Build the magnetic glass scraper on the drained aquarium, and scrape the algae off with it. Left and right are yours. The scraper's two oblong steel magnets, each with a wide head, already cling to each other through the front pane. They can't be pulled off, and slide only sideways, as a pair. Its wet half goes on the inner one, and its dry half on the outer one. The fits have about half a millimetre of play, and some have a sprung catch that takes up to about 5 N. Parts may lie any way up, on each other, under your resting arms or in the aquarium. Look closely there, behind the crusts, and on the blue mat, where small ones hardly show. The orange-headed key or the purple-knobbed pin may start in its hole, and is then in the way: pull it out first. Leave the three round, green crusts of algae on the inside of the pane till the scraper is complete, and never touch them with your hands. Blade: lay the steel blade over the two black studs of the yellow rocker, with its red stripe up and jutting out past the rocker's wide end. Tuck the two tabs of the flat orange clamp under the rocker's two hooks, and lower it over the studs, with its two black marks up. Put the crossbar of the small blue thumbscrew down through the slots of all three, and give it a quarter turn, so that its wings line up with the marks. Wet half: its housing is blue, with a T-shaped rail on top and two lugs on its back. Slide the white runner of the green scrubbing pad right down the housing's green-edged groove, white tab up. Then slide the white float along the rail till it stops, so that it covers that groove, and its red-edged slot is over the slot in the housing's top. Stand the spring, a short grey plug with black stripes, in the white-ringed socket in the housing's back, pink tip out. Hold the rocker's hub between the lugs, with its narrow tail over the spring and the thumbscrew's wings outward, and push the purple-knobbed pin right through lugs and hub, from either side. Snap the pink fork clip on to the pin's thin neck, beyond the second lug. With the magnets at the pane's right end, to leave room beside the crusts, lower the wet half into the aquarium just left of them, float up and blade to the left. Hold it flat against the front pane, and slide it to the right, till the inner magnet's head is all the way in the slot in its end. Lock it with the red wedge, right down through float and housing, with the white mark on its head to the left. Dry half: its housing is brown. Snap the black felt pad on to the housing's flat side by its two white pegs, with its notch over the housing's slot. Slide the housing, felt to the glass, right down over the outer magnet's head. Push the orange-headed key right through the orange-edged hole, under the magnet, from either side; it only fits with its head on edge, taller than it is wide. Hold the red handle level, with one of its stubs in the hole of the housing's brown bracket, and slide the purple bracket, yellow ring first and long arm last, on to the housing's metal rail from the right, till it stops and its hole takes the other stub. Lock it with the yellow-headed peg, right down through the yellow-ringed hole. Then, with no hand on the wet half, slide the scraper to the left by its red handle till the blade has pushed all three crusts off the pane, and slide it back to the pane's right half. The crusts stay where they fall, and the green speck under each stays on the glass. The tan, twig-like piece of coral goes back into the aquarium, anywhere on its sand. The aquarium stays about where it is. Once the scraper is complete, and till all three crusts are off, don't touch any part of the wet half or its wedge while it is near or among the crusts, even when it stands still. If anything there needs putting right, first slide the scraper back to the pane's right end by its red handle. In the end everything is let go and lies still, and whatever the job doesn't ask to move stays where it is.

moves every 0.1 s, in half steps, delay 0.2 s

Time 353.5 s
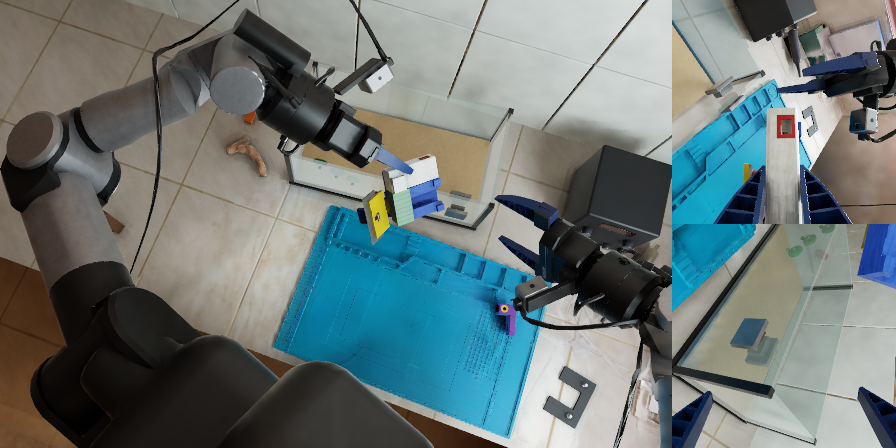C574 R567724317438547562473412540099e590670211 L527701328579555474531426440022e413676322

L525512525546528495490e536500513
L526510524545530496490e538498512
L524512520543530497490e538496512
L524510520543530497490e537494510
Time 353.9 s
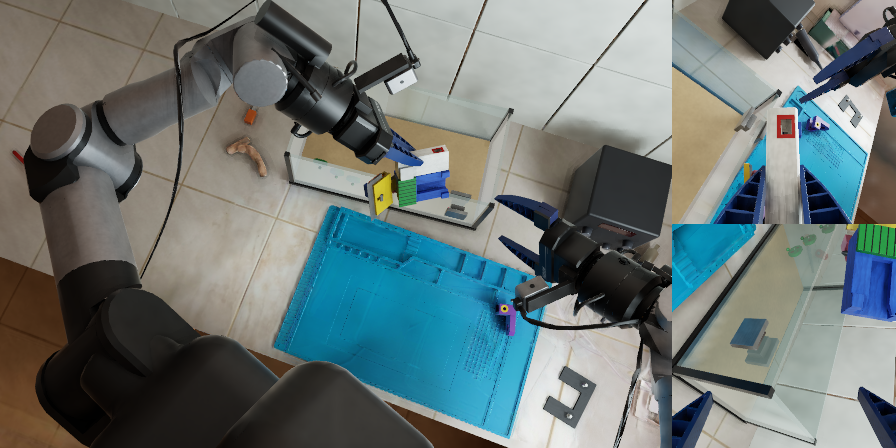C574 R567724317438547562473412540099e590670211 L531704334576561477512451413022e420676325

L521510520539530499490e536492509
L521508520537528499490e536492509
L519508516533524501490e530492507
L517508513529522501490e527492507
